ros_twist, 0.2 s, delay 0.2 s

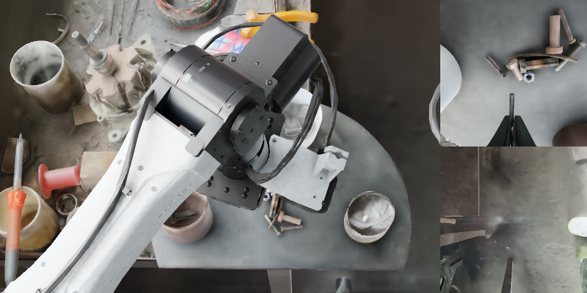R 277 -276 306, 47 0 -89, -2 -100 -1, 98. L 263 42 253, 15 -4 -99, -93 32 -16, 4. Camera 3 -8 905, 41 12 -91, 3 -99 -11

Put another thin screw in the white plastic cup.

right_twist: {linear: {x: 0.000, y: 0.000, z: 0.000}, angular: {x: 0.00, y: 0.00, z: 0.00}}
right_gripper: {position: 0.098}
left_twist: {linear: {x: 0.032, y: -0.014, z: 0.086}, angular: {x: -0.15, y: -0.29, z: -0.19}}
left_gripper: {position: 0.000}
